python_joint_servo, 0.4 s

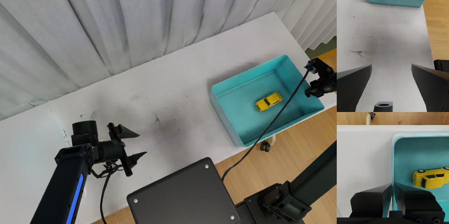R joints -57 137 102 -55 -13 -58, 274 -601 83, 19 11 -97, -2 99 11, 3. L joints -14 112 66 -35 48 -110, 326 41 147, -5 -74 -67, -100 -2 10, 59. Camera 186 7 844, 28 -12 -95, -40 -92 0
right.servo_j([-0.998, 2.392, 1.775, -0.969, -0.221, -1.006])
right.gripper.move(0.003)
left.servo_j([-0.239, 1.961, 1.151, -0.610, 0.832, -1.925])
left.gripper.move(0.059)

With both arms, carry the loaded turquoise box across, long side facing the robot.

right.servo_j([-1.011, 2.393, 1.774, -0.985, -0.195, -1.018])
right.gripper.move(0.042)
left.servo_j([-0.239, 1.959, 1.147, -0.616, 0.829, -1.930])
left.gripper.move(0.060)
